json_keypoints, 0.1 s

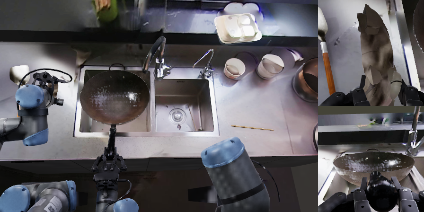R 188 117 387, 96 0 -27, 0 -100 0, 36. L 407 384 409, 34 16 -93, -13 -97 -21, 41. Camera 0 0 1396, 36 -9 -93, -4 -100 8
{"right": {"points": [72.8, 116.9, 419.2, 188.5, 145.2, 387.3, 188.4, 88.7, 387.2]}, "left": {"points": [365.7, 365.1, 520.3, 402.8, 354.4, 402.7, 410.8, 413.4, 415.6]}}

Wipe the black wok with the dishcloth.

{"right": {"points": [98.3, 116.6, 472.0, 210.8, 126.6, 430.2, 210.8, 106.6, 430.2]}, "left": {"points": [365.7, 365.0, 520.4, 405.3, 373.2, 406.8, 408.1, 394.5, 411.5]}}
